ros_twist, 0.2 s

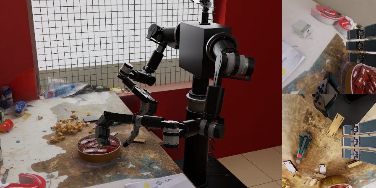R 288 -93 52, 45 -12 -89, -22 -98 2, 48, tips -112 -61 134, -112 -116 134, -89 -137 135, -65 -154 128. L 580 375 150, 25 32 -92, 96 -21 18, 58, tips -112 60 135, -120 128 137, -94 145 136, -70 163 128. Camera 938 1678 887, -32 -88 -34, -94 34 0

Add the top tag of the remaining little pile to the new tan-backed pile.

right_twist: {linear: {x: -0.056, y: 0.053, z: -0.038}, angular: {x: 0.30, y: 0.09, z: 0.73}}
right_gripper: {position: 0.048}
right_thumb: {thumb_x: 0.000, thumb_y: 0.000, thumb_z: 0.000}
right_index: {index_x: 0.000, index_y: 0.000, index_z: 0.000}
right_middle: {middle_x: 0.000, middle_y: 0.000, middle_z: 0.000}
right_ring: {ring_x: 0.000, ring_y: 0.000, ring_z: 0.000}
left_twist: {linear: {x: 0.000, y: 0.000, z: 0.000}, angular: {x: 0.00, y: 0.00, z: 0.00}}
left_gripper: {position: 0.057}
left_thumb: {thumb_x: 0.000, thumb_y: 0.000, thumb_z: 0.000}
left_index: {index_x: 0.000, index_y: 0.000, index_z: 0.000}
left_middle: {middle_x: 0.000, middle_y: 0.000, middle_z: 0.000}
left_ring: {ring_x: 0.000, ring_y: 0.000, ring_z: 0.000}
